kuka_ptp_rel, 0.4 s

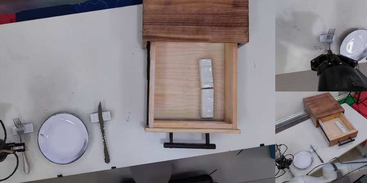R joints 147 22 62 -105 119 107 208, 184 441 50, 2 -17 -99, 39 -91 17, 6. Camera 418 83 1003, 7 2 -100, 27 -96 0

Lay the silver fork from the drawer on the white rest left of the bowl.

PTP_REL {A1 0.02, A2 -0.25, A3 -0.38, A4 -0.19, A5 -0.22, A6 -0.38, A7 -0.11}
GRIP(0.0)
